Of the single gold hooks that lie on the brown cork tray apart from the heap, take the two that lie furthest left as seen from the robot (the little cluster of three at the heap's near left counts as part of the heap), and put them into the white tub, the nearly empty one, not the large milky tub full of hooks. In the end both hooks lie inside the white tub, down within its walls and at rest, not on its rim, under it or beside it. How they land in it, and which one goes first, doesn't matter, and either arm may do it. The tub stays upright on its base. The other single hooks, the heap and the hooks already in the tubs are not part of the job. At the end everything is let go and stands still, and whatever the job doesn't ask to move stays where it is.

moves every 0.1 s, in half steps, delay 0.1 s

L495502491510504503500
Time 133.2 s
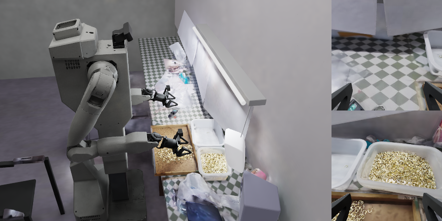C534 R536792580592537513515499401089e378781563 L519790702592535514515500401089e362781676

L488506482519508507500
R502496500 L478506467533516513491
L471512462540520520491
L464514453549526527488
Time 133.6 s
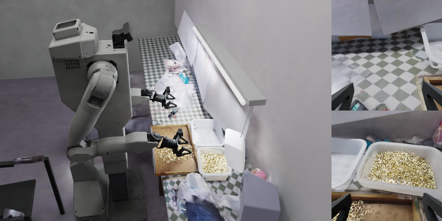C534 R536792580592537513515499401089e378781563 L516791696591539514507519402080e360779683

L464512453552530530493
L463510448554536532489
L463512448555538536493e526480645
L461512446557544540489e552478661
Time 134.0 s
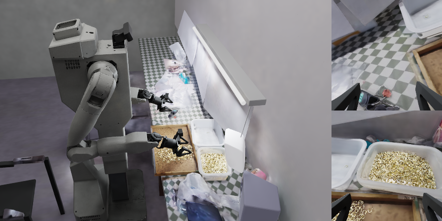C534 R536792580592537513515499401089e378781563 L510794687584553511482547413065e359777700

L461510444559550543493e549494598
L459512444558554545489e549504555
L456516441558556549493e557510538
L449520430555562554488e582508562
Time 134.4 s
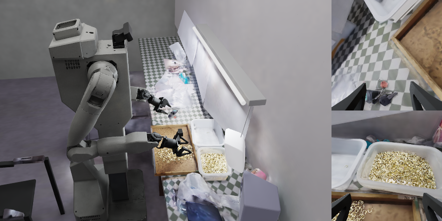C534 R536792580592537513515499401089e378781563 L505796677574567506451560437050e366776714

L445522432557570556493e614502593
L446524438558578561489e635500602
L446524440558584563493e645502587
L443528444554592564495e648506567
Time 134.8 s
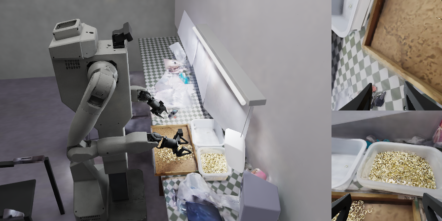C534 R536792580592537513515499401089e378781563 L499799666560580499425556463037e375777719

L443534445549596566500e650506552
L446538452543598565500e651502544
L450544457537598564500e652498536
L457546464528596559500e643492532
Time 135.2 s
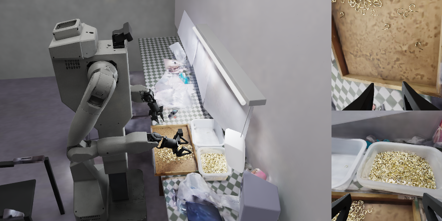C534 R536792580592537513515499401089e378781563 L492803655535594493407535508035e392778726

L462548466518594557500e637488530
L473546478511582548500e621482529
L486542488506568541500e607478529
L498542502505542525500e576478531
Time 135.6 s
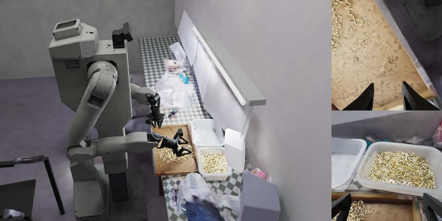C534 R536792580592537513515499401089e378781563 L484811647501600490417506556035e410777730

L507542511505518511500e546478529
L508530515
L498522512
L495512507e512486518
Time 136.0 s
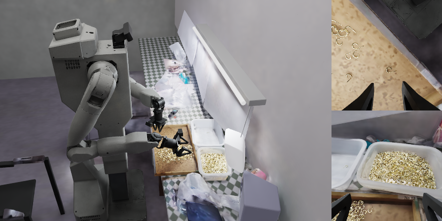C534 R536792580592537513515499401089e378781563 L486816648496600492422502563035e419774734

L495508505e512488518
L497504510
L508500513
L503502508
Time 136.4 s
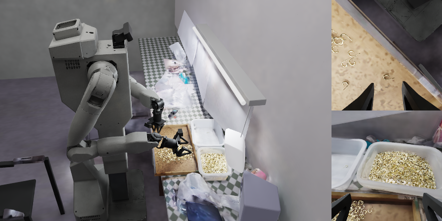C534 R536792580592537513515499401089e378781563 L484817646495599491423502563035e419773735

L499504508
L499504506
L499502504
hold
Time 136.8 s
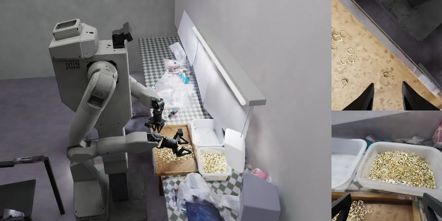C534 R536792580592537513515499401089e378781563 L484817647495600492423501563035e420773735

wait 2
L503516507
L507530511
L505536511e511486520
L499532506e517484521
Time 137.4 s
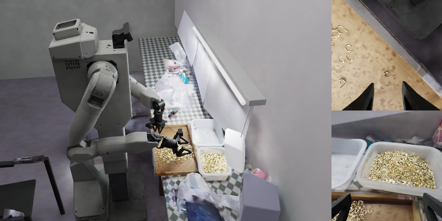C534 R536792580592537513515499401089e378781563 L486821649496600492422502562035e420772736

L499520504
L509508505
L506502499
Le511492508
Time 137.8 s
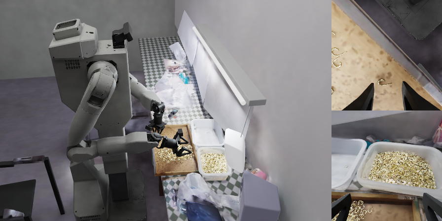C534 R536792580592537513515499401089e378781563 L485825649494600493422500563035e421771738

Le511492508
L506498501
L502500502
hold
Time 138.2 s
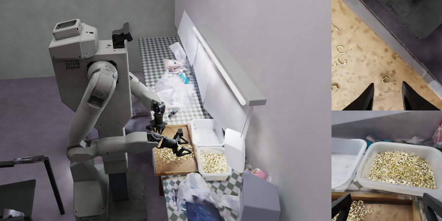C534 R536792580592537513515499401089e378781563 L486824649495600493422501563035e423770739

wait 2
L496504497
L496508497
L496514497
L498518498e513490510
L500516498e518488513
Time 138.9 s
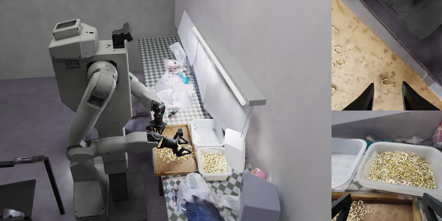C534 R536792580592537513515499401089e378781563 L485827648495600492422501563035e423770739

L502510502
L500500500500500500500
L500500500
hold
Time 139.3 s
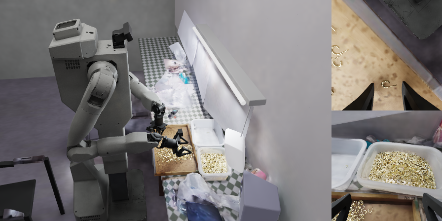C534 R536792580592537513515499401089e378781563 L486827649496600492422501562035e423770739

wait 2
L499498496
L497500495
L497502495
L496502497e515490510
L498502498500500500466e515490510
L498502498500500500466
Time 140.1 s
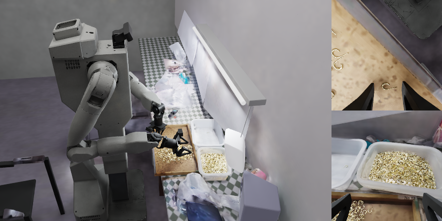C534 R536792580592537513515499401089e378781563 L485827648496600492423502564020e424769740

L502502502500498500480
L500502502500498500483
L500502500500498500483
L500500500500500500483
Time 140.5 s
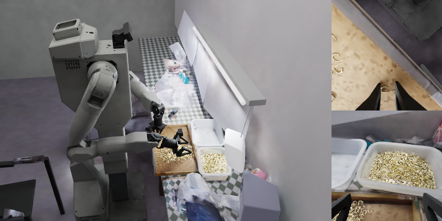C534 R536792580592537513515499401089e378781563 L485827648496600492422502563018e425769740

L500456500
L502412500
L504426499
L516464498e523486511
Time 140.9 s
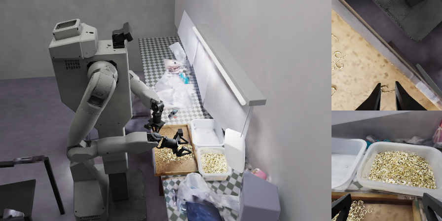C534 R536792580592537513515499401089e378781563 L484816648495600492423502563018e426767742

L504498503e513490508
L493504503
hold
hold
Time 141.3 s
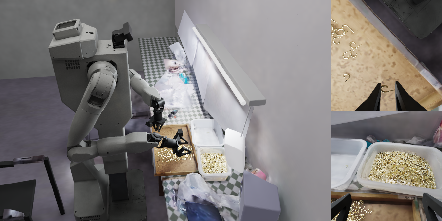C534 R536792580592537513515499401089e378781563 L486816648496600492422502563018e429766743

hold
L508478499
L516458498
L543436494
L574418490e592462505
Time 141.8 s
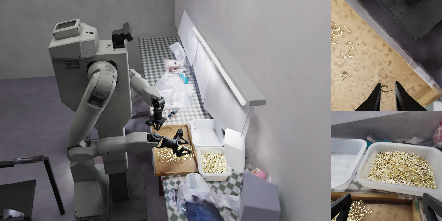C534 R536792580592537513515499401089e378781563 L486813649494600493422499563018e431765743

L607420485e618454496
L631422488e631446488
L659436488e635448471
L678444483e637448459
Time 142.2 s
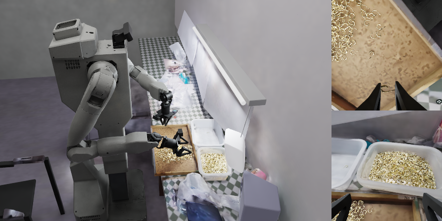C534 R536792580592537513515499401089e378781563 L503801647494600492422501562018e448759741

L689462480e635448446
L689480478e626450439
L685504480e615456431
L674520480e599462425
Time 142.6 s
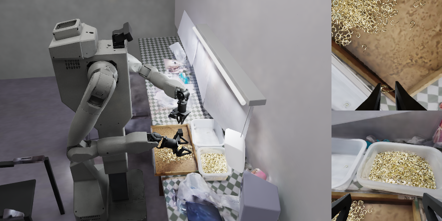C534 R536792580592537513515499401089e378781563 L533799645495600492422501563018e467752732

L650542481
L626558481
L589578482
L565584485
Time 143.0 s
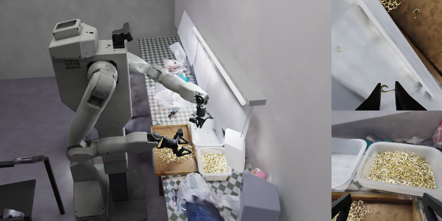C534 R536792580592537513515499401089e378781563 L560809643496600492422502562018e480749719

L542572488e523500449
L532558490e520498460
L517542494
L515526496
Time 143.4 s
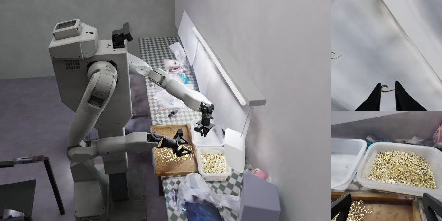C534 R536792580592537513515499401089e378781563 L565823641495600493422500563018e483750710

L508514497
L505510497
L503504496500500500515
L503502496500500500515
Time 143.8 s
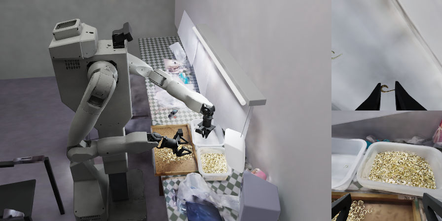C534 R536792580592537513515499401089e378781563 L567825641495600492422501563018e483750708

L501500496500500500514
hold
hold
hold
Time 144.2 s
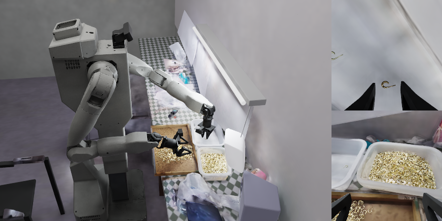C534 R536792580592537513515499401089e378781563 L567825641495600492422501563032e483750708

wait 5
L494480501
L488458500
L470430500
L459410504
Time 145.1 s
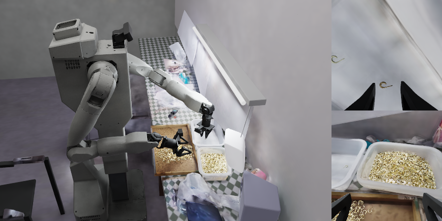C534 R536792580592537513515499401089e378781563 L564821639495600493422500563032e483749710

L430408506
L408416507
L382440506e466480586
L370462506e462482583
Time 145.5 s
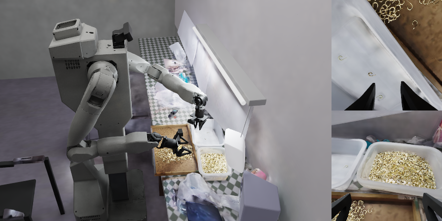C534 R536792580592537513515499401089e378781563 L550802639496600492422502562032e479747722

L363490509502502500495
L366502507500502500495
L368532504
L368554504e447510545
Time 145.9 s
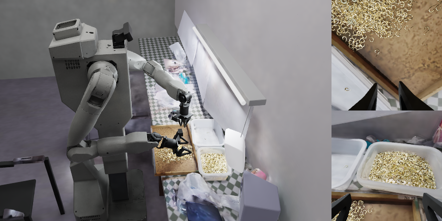C534 R536792580592537513515499401089e378781563 L522800639497600491423503563027e469747736

L388576504e455514532
L414580508
L451568503
L465568503
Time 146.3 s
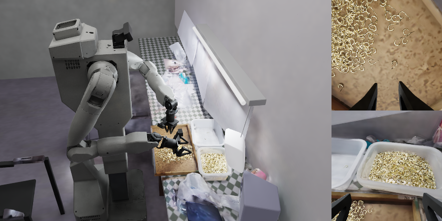C534 R536792580592537513515499401089e378781563 L504815639496600491423502563027e461750740

L481554503
L495544503
L500526502
L500516500
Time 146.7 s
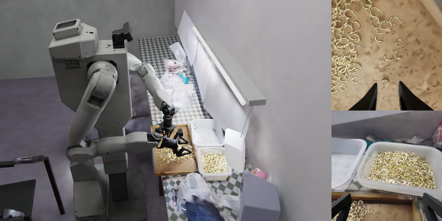C534 R536792580592537513515499401089e378781563 L501824639495600492422501563027e458753740

L500508500
L502504500
hold
hold
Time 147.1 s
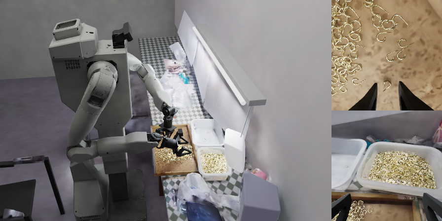C534 R536792580592537513515499401089e378781563 L502824639495600492422501563027e458754740

hold
L502506502
L504510503
L504516503
L502520500
L496514499502500502474
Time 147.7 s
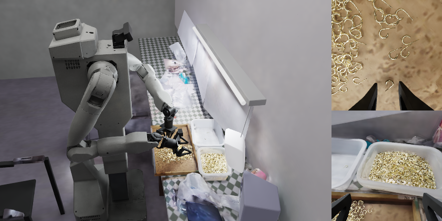C534 R536792580592537513515499401089e378781563 L503826640496600492422502563027e458754739

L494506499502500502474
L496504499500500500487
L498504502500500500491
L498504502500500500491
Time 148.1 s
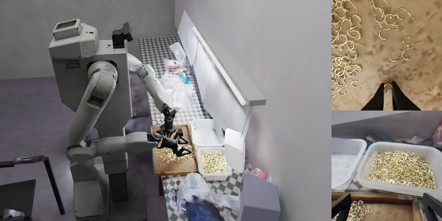C534 R536792580592537513515499401089e378781563 L503827639495600492422501563010e458754739

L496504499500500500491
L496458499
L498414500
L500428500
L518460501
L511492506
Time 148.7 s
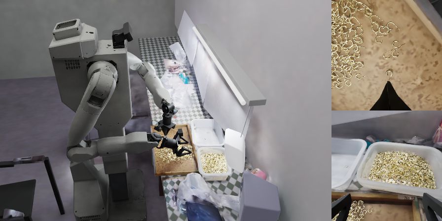C534 R536792580592537513515499401089e378781563 L503816638496600492423502564000e459752741

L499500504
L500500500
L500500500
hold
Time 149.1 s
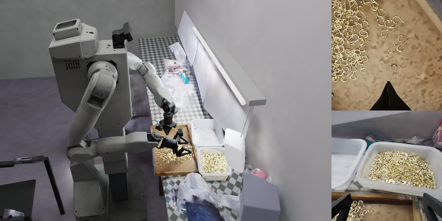C534 R536792580592537513515499401089e378781563 L502817639496600492423502563000e460751741

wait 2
L492512501500500500527
L484524500500500500527
L484524500500500500521
L486524500
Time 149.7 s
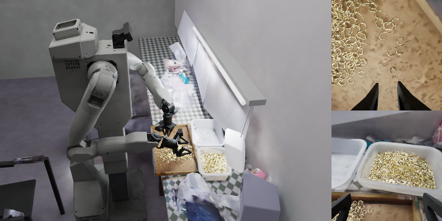C534 R536792580592537513515499401089e378781563 L500820639495600492423501564026e459752741

L496520501
L500522502
L500514500
L498514500
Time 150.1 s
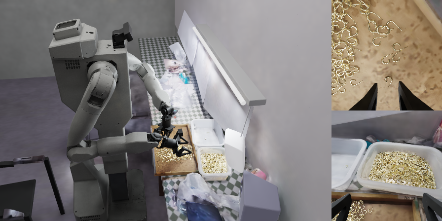C534 R536792580592537513515499401089e378781563 L500824639496600492422502563026e457754740

L498514500
L500516500
L500510500
L500508498
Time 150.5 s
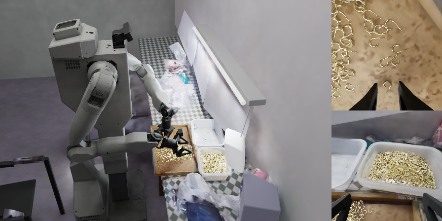C534 R536792580592537513515499401089e378781563 L499826639496600492422501563026e457754740

L501508496
L502506498
hold
hold
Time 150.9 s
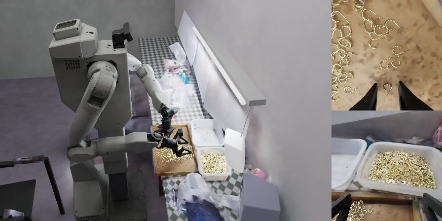C534 R536792580592537513515499401089e378781563 L499827639496600492422501563026e456755740

hold
L498502498500500500474
L500502498500500500474
L498502500500500502487
L498502502500500502492
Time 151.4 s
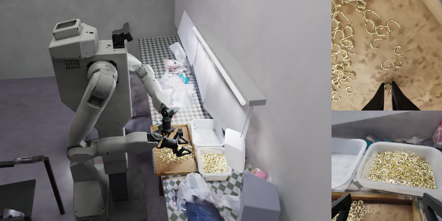C534 R536792580592537513515499401089e378781563 L500827639496600492422502563009e456755740

L498502502500500500492
L500502502500500500492
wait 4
L500488500
L500476500
L500446498
L502420500
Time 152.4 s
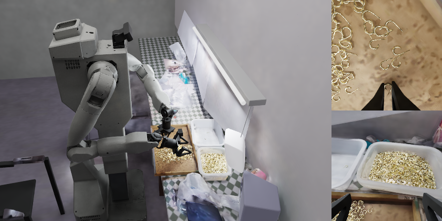C534 R536792580592537513515499401089e378781563 L498825639494600493423500563009e457754740

L507436497
L516464498
L510488499
L502492500
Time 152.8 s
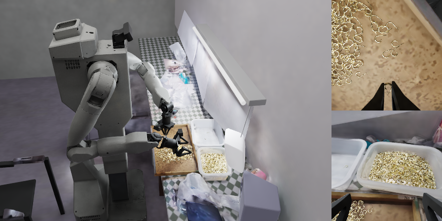C534 R536792580592537513515499401089e378781563 L499817639496600492423502564009e458752742

L502494500
L504492501
L504492501
L502494500
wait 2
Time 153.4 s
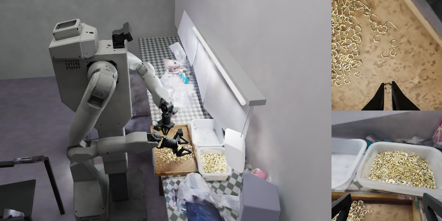C534 R536792580592537513515499401089e378781563 L499817639495600492423501563009e459751742

hold
L508480501
L516462502
L546438504
L574424506
L607428511
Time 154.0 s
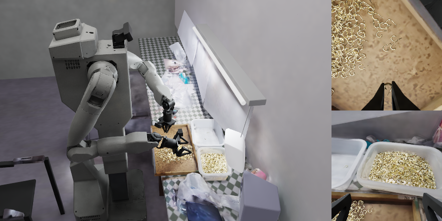C534 R536792580592537513515499401089e378781563 L504808640494599492423500563009e463748742

L625442514e565450485
L634466513e566456475
L643478514
L643502514
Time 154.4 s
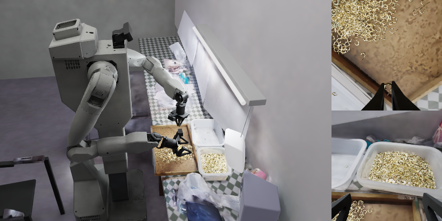C534 R536792580592537513515499401089e378781563 L529799644495600493423501564009e473741738

L634522513
L624544509
L616560508
L592570503
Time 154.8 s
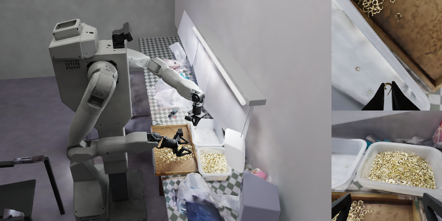C534 R536792580592537513515499401089e378781563 L555806647496600492423502563009e481740728

L572574502
L546570501
L529562496
L512548498
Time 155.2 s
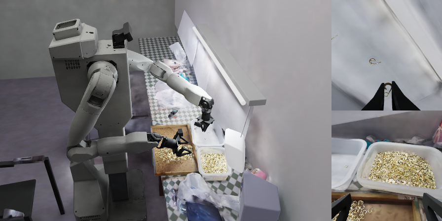C534 R536792580592537513515499401089e378781563 L566819648496600492422502563009e485742719

L507536497
L504522499
L504514499
L502506498500500500524
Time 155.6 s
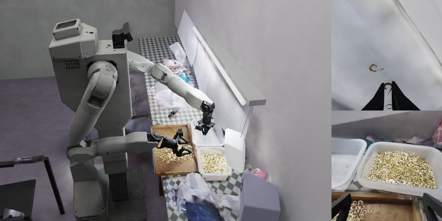C534 R536792580592537513515499401089e378781563 L567823647495600492422502563009e485744715

L500504498500500500524
L500504498500500500519
L500504498
hold
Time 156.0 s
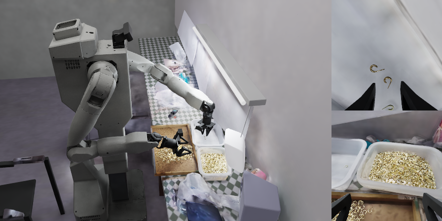C534 R536792580592537513515499401089e378781563 L567824647495600492422501563031e485744715

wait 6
L500484502
L498466502
L495438503
L497418510
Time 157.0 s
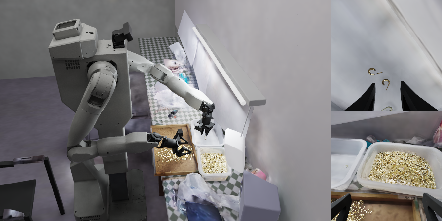C534 R536792580592537513515499401089e378781563 L564821647494600493423500564031e485742717

L495398523
L487392535
L473414545
L467438550
